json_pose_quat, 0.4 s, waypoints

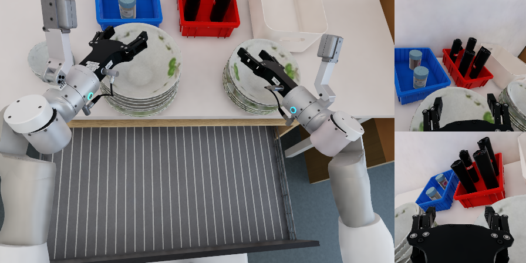R 525 -49 188, 85 44 -28, 28 -84 -45, 72. L 531 236 218, 86 -46 -24, -36 -86 36, 72. Camera 150 195 728, 32 -18 -93, -5 -98 17
{"right": {"position": [0.525, -0.049, 0.188], "rotation": [0.279, -0.800, 0.007, -0.532], "gripper": 0.072}, "left": {"position": [0.531, 0.236, 0.218], "rotation": [0.260, 0.785, -0.044, 0.560], "gripper": 0.072}}

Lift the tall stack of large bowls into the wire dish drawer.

{"right": {"position": [0.512, 0.021, 0.168], "rotation": [0.373, -0.844, 0.113, -0.369]}, "left": {"position": [0.510, 0.310, 0.189], "rotation": [0.365, 0.840, 0.090, 0.390]}}
